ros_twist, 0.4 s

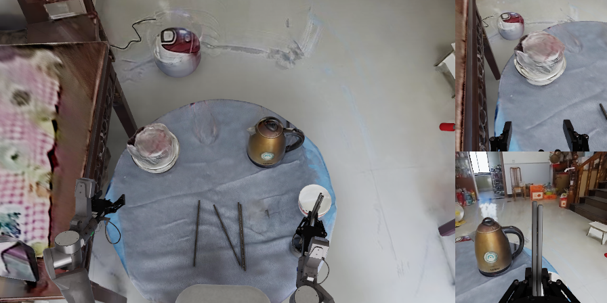R 359 -299 278, 96 -27 -11, -28 -96 -4, 13. L 468 337 264, 78 -22 -59, -25 -97 3, 70. Camera 38 -11 1358, 46 -3 -89, -6 -100 0

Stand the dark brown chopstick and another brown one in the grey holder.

right_twist: {linear: {x: 0.001, y: -0.018, z: -0.001}, angular: {x: -0.03, y: -0.04, z: -0.01}}
right_gripper: {position: 0.000}
left_twist: {linear: {x: 0.000, y: 0.000, z: 0.000}, angular: {x: 0.00, y: 0.00, z: 0.00}}
left_gripper: {position: 0.070}
